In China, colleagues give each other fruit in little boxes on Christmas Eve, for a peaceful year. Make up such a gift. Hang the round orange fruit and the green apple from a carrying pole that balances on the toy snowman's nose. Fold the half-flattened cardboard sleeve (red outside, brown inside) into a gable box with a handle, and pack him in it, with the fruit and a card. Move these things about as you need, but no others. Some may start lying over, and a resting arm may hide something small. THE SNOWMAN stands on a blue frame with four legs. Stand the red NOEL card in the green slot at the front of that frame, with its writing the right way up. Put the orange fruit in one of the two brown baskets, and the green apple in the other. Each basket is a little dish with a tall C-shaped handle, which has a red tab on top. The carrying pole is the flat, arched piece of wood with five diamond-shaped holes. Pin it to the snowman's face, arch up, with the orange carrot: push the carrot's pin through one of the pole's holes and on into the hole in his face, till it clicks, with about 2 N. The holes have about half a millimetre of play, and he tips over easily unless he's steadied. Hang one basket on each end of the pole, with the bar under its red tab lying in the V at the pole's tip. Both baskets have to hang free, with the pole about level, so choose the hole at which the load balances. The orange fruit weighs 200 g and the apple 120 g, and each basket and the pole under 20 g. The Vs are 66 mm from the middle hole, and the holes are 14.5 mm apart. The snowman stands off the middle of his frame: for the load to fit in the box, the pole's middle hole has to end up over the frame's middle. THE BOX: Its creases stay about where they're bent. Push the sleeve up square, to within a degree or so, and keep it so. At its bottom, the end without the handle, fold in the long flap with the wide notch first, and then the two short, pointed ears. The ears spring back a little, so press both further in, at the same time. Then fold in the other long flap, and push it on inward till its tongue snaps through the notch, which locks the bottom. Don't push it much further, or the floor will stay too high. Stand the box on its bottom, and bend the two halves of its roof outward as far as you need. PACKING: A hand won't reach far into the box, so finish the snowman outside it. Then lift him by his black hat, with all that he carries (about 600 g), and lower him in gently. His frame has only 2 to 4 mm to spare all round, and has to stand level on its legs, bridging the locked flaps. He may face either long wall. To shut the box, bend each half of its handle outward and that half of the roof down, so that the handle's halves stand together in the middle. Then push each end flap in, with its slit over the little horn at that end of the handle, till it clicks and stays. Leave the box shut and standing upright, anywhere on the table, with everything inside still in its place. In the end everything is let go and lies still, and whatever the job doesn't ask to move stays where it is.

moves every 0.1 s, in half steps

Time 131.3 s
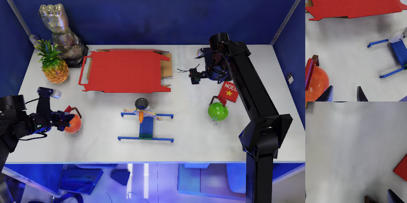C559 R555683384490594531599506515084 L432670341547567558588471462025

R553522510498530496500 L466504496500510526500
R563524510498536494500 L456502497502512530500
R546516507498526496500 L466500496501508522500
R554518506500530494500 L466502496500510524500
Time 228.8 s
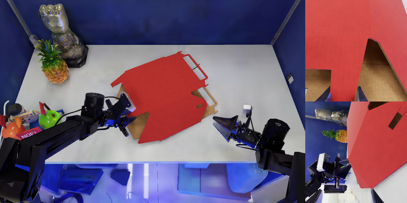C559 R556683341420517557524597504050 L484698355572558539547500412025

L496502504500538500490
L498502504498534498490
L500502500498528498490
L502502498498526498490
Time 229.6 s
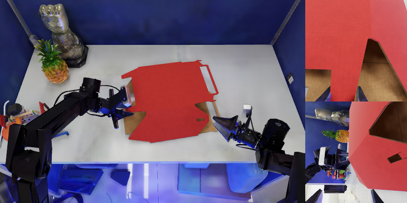C559 R556683341420517557524597504050 L482698359579559516520501402025

L505498490498508496490
L507496492498504496526
L506494494498504496526
L504494494498504496521
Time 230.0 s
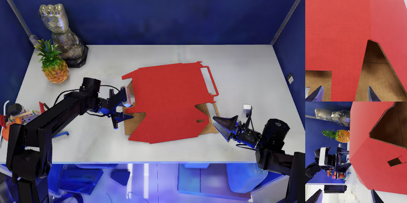C559 R556683341420517557524597504050 L482698359579559516519501402048

L504496494498504496500
L505498492496502496500
L504498494496502496500
L502498494496502496500
L503498492496502496500
L505498492496502496500
L505498492496502496500
L505498492496502496500
L505498492494502496500
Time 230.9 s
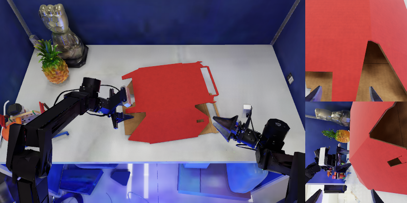C559 R556683341420517557524597504050 L482698359579559516518502402049

L503498492494502496500
L503498492496502496500
L504498494496502496500
L504498494496502496500
L505498492496502496500
L504498494496502496500
L502498494496502496500
L503498492496502496500
L505498492494502496500
L505498492494502496500
L483478489496502496500
L459458485
L459456487
L467454484496498496500
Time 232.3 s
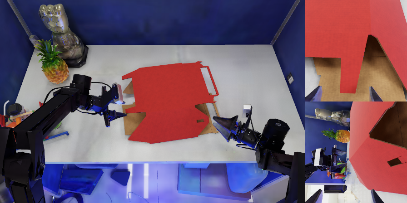C559 R556683341420517557524597504050 L475693359579558517519502402049

L473452478496496496500
R494512524500502498512 L502460472496482494500
R491522545502502496512 L530476468497468492500
R490526561502504494507 L552490473498460494500
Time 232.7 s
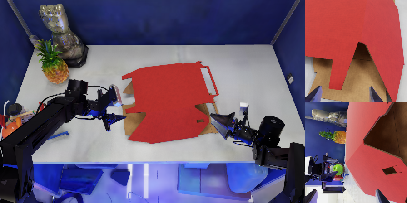C559 R554686346420519557525597504061 L477687353577557527532501405049

R492524564504506494500 L551492481502456494500
R492522564502506494500 L545496485502454494500
R492518562502504494500 L543500487501454492500
R492508562 L543502485501454492506
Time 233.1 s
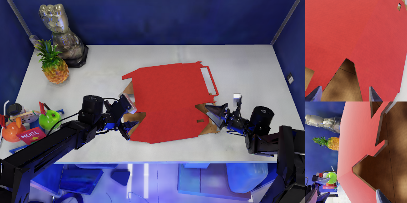C559 R553690356421520558528596505061 L485688348570556545553503415049

R492504558 L545504483500454494506
R494500554 L543506483502452494507
R495500548 L541508485503452492505
R495500544 L539510485503452492506
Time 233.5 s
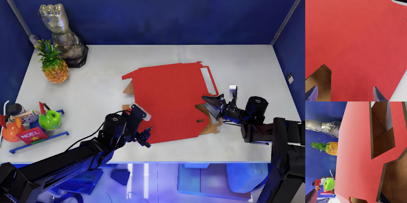C559 R551691367422521558529595506061 L496690343554553566576503435059

R495500540 L539512483502452494500
R498500524 L537520480500452494506
R501500510 L537522480500452494505
R502498506500504500460 L537518482500452494506
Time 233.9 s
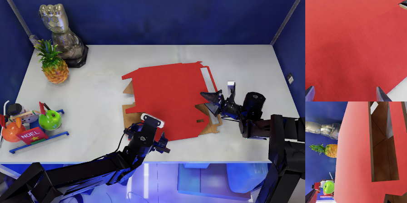C559 R550691371422521559529595505054 L505693338535551579591503458066

R502498506500504500460 L537518480502452494500
R502498504500502500460 L534526478500450496500
R500498502500500500471 L534532474500450498500
R500498502500500500484 L530532476500454498500
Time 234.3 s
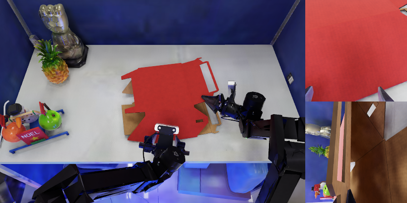C559 R550691371422521559529596504002 L515697333513549586599500485068

L522530477500460498500
L511526485500466500500
R500496500502500496500 L505524488502472502500
R500496500502500494498 L503522490502478502500
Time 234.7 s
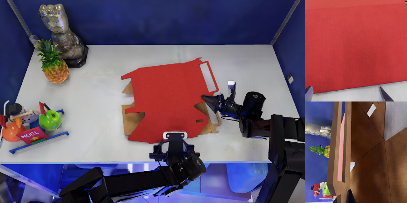C559 R550691371422522559530595504003 L520700330499548588600499502068

R500496500503500492498 L501520490502482502500
R500496500503500492498 L499514492502484502500
R500496500503500492498 L498512494502486502500
R500496500503500492498 L498512494502486504500
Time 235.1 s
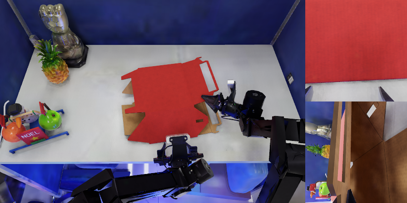C559 R550691371423525559534594505003 L522703328492548587599498511068

R500496500503502492498 L498514494502488504500
R500496500502502494498 L498514494502488504500
L494508496502492504500
L490502499502494504500
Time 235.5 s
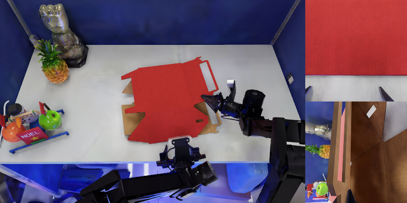C559 R550690371424526560536593505003 L524705327488549587599498515068

L490500501502496504500
L492500501504496504500
L492500501504496506500
L492500501502496506500
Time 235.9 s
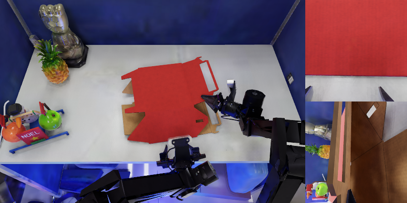C559 R550690371424526560537593505003 L524705328487548587599498516068

L490502499
L490502499
L492502499
L492502501
L492502501
L492502501
L492502501
L487504515
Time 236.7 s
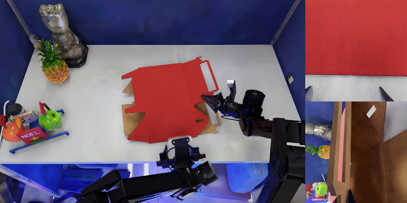C559 R550690371425527560537593505003 L523705328487548587599498516068

L484506531504500504500
L485508539
L489508539
L494512528
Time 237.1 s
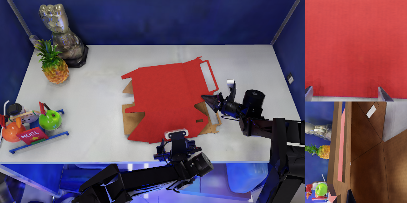C559 R550690371425527560537593505003 L520706335485546587598499517068

L499518518
R501490492 L500516506
R501480484 L502508500
R499476478 L500504496
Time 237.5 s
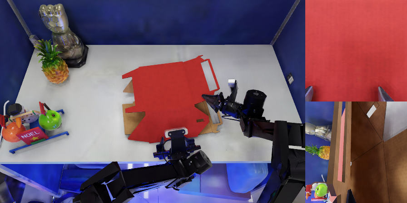C559 R551688370426526561538592507003 L520707336485545588599499517068

R500480474496496502498 L500506496
R500482472494496504498 L500508494
R498482468494496504498 L500508494
R498482466494494504498 L498506494
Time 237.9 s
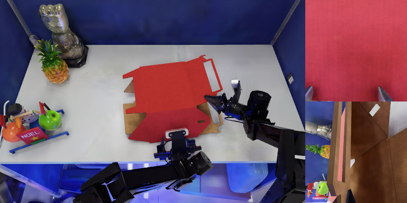C559 R552684366426527562540592507003 L521707336486545588599499517068

R496484466494494506498 L498506494
R496486464494494506498 L496506494
R495486462494494506498 L496506494
R495488460496492506498 L496506494
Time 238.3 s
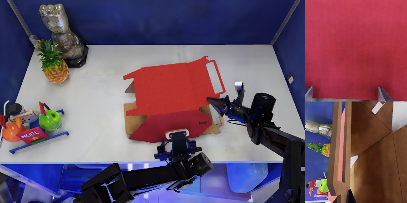C559 R553681362427528563540591507003 L521707335486545588599499516068

R495490460493492508498 L496506496
R495492458493492508498 L494506496
R493494457494492506498 L494506496
R493496457494492506498 L494506496
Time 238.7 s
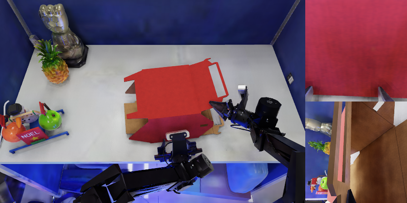C559 R554678356428527563541591507003 L522707334487546588599499515068

R493496455493492508498 L494504498
R493498455493490508498 L494504498
R491500459491490507498 L494502498
R490502465491490507498 L492502499
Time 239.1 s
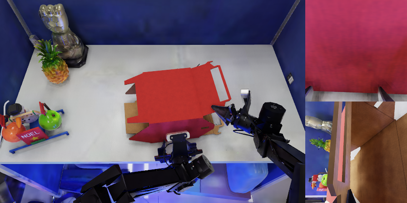C559 R555677351428527563541591507003 L522707333487546588599499515068

R490504473491490507498 L492502499
R490506473493492508498 L494502502
R490506471493492508498 L494500502
R490504469493492508498 L494498504
